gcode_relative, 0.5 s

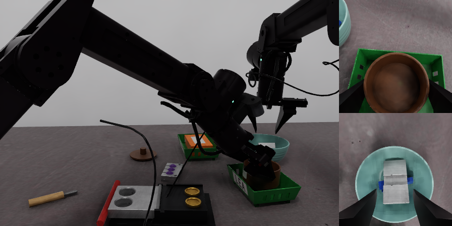R 478 -290 93, 24 -8 -97, -29 -96 0, 47. L 328 -219 54, 16 -68 -72, -97 -23 0, 74. Camera -224 4 307, 97 -7 -23, -7 -100 0

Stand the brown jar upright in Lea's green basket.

T2 G91 G1 X-0.4 Y0.2 Z-6.9 A0.0 B0.0 C0.0 S64.0
